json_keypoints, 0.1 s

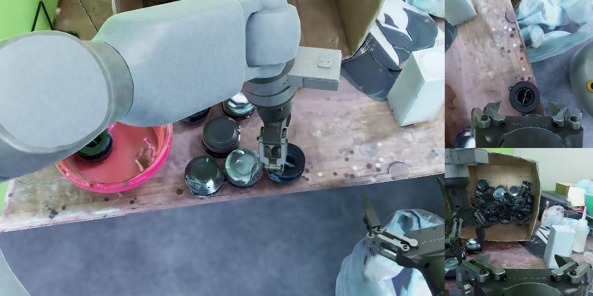R 421 -219 151, 95 12 -28, 13 -99 0, 103. L 528 -80 73, -4 -17 -99, -97 26 0, 82. Camera 117 51 967, 42 -4 -90, -9 -100 0
{"right": {"points": [306.7, -234.0, 184.5, 413.4, -158.3, 151.6, 428.9, -280.6, 151.2]}, "left": {"points": [533.0, -60.1, 190.9, 478.6, -66.8, 72.6, 576.7, -93.2, 72.7]}}

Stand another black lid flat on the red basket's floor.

{"left": {"points": [528.9, -64.6, 160.2, 474.8, -74.3, 41.9, 575.0, -94.8, 42.0]}}
